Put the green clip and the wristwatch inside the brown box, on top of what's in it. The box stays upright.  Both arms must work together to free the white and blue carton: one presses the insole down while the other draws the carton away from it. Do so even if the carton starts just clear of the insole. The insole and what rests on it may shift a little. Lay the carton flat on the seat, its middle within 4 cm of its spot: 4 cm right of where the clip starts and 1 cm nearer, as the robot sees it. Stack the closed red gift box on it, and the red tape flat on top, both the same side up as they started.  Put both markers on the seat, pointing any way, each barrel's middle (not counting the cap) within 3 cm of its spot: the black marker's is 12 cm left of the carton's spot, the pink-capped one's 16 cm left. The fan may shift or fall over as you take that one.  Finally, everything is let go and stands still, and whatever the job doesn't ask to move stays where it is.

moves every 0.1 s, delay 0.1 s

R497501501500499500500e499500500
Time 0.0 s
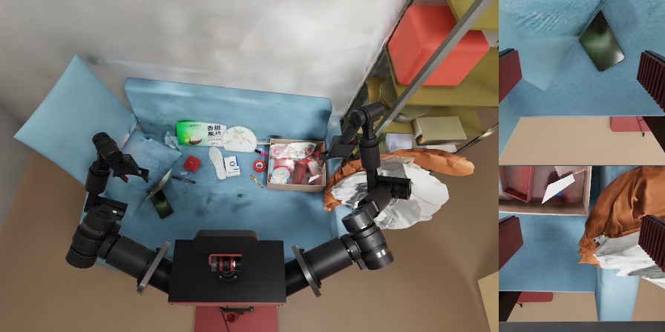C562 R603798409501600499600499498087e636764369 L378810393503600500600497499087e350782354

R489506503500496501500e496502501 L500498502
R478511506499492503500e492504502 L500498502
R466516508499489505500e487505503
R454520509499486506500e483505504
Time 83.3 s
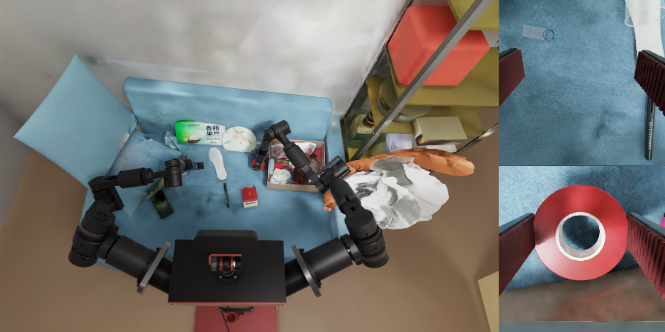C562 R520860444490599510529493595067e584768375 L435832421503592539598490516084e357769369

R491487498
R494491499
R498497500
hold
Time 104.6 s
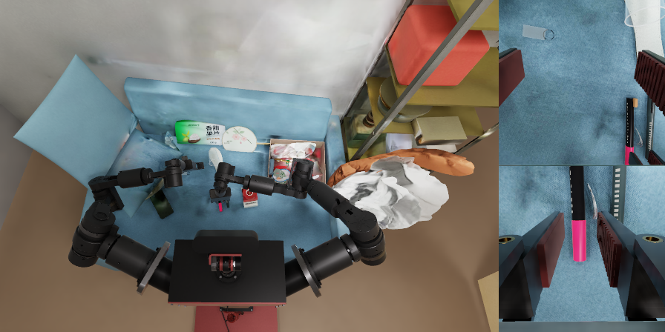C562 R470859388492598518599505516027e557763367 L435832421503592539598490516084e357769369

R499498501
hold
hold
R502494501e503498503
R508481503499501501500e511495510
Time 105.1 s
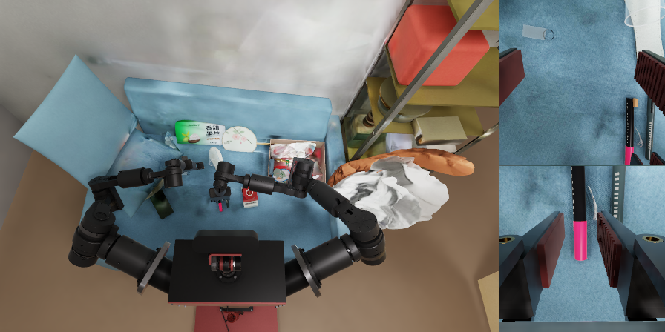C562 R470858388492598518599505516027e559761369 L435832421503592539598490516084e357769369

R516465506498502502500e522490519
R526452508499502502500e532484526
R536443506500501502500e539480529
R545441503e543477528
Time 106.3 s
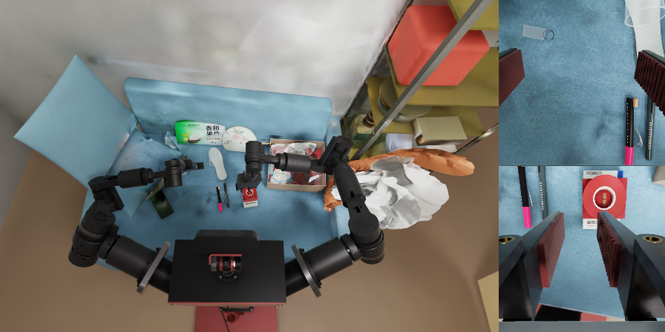C562 R502818388492598519598505517027e586746386 L435832421503592539598490516084e357769369

hold
hold
hold
hold
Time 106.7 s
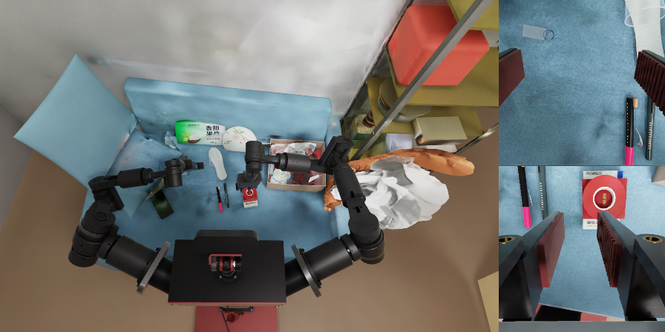C562 R502818388492598519598505517027e586746386 L435832421503592539598490516084e357769369

hold
hold
hold
hold
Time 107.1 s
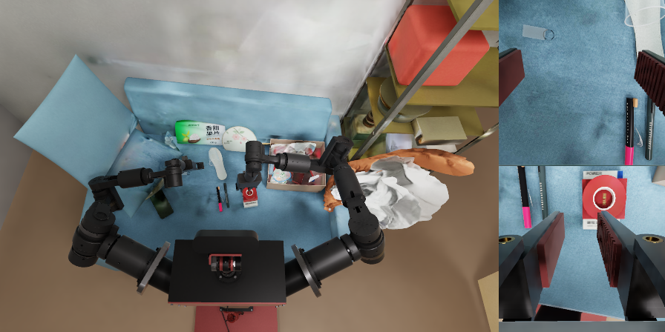C562 R502818388492598519598505517027e586746386 L435832421503592539598490516084e357769369

hold
hold
hold
hold
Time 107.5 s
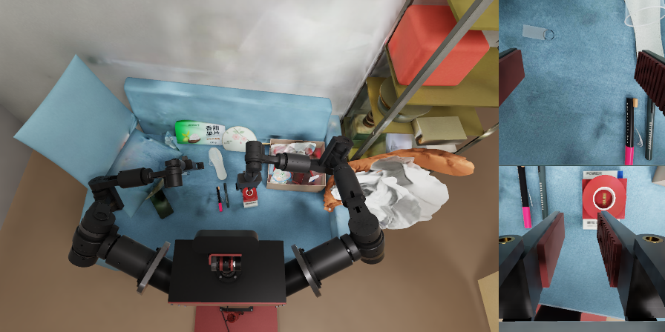C562 R502818388492598519598505517027e586746386 L435832421503592539598490516084e357769369

done
